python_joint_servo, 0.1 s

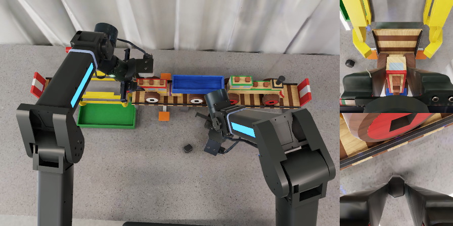R joints 17 132 67 -13 10 -140, 395 -165 16, 23 -12 -96, -41 -91 1, 24. L joints -8 150 129 -65 31 84, 497 95 130, -2 -52 -85, 100 -4 0, 31. Camera 150 3 845, 33 1 -94, -1 -100 -1
right.servo_j([0.291, 2.308, 1.173, -0.232, 0.176, -2.438])
right.gripper.move(0.024)
left.servo_j([-0.134, 2.626, 2.257, -1.134, 0.535, 1.467])
left.gripper.move(0.031)

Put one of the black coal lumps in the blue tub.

right.servo_j([0.290, 2.301, 1.171, -0.233, 0.173, -2.438])
right.gripper.move(0.000)
left.gripper.move(0.000)
